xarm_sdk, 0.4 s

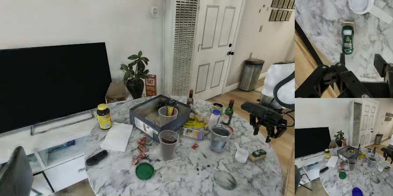R 270 -133 116, -7 1 -100, 90 -42 -7, 53. Camera 259 603 592, 66 -61 -45, -69 -72 -3
arm.set_servo_cartesian([270.5, -132.6, 115.7, -176.0, 1.3, 65.0])
arm.set_gripper_position(502)

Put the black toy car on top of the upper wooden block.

arm.set_servo_cartesian([260.2, -116.4, 120.9, -174.2, 0.3, 64.1])
arm.set_gripper_position(499)
